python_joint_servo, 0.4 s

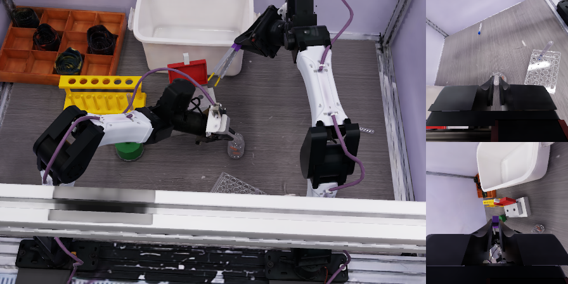R joints 8 108 112 -45 -30 46, 462 -127 302, 58 60 -55, -11 -61 -78, 14. L joints -42 111 67 15 43 40, 307 -107 116, 1 -93 -36, -95 10 -30, 10. Camera -391 -88 1284, 50 2 -87, 5 -100 0
right.servo_j([0.139, 1.878, 1.950, -0.782, -0.526, 0.803])
right.gripper.move(0.014)
left.servo_j([-0.740, 1.945, 1.163, 0.261, 0.749, 0.698])
left.gripper.move(0.010)

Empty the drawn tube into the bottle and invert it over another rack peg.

right.gripper.move(0.012)
left.servo_j([-0.743, 1.910, 1.172, 0.229, 0.734, 0.672])
left.gripper.move(0.000)
